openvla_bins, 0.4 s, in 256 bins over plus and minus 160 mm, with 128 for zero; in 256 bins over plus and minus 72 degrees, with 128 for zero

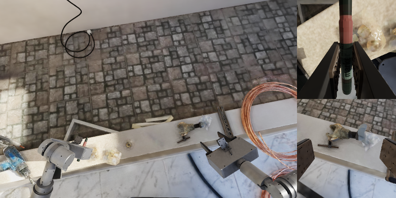R 262 172 778, -29 -27 92, 88 -46 14, 78. L -308 235 869, 4 29 96, 96 25 -11, 12. Camera 972, -2 -35 -93

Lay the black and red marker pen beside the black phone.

39 122 147 125 123 110 231 86 151 155 128 118 103 0
